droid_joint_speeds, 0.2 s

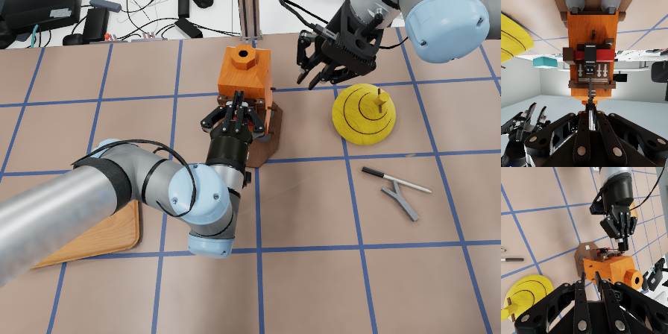R joints 90 -76 89 -106 -64 -162, 598 -118 276, 1 44 -90, 31 85 42, 24. L joints -117 -106 -113 -141 -107 0, 580 23 253, 99 -17 -2, 17 99 0, 9. Camera 166 -19 798, 42 4 -91, -3 -100 -5

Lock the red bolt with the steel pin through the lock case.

[0.00, 0.00, 0.00, 0.00, 0.00, 0.00, 0.72, 0.00, -0.01, 0.01, 0.00, 0.00, 0.00, 1.00]
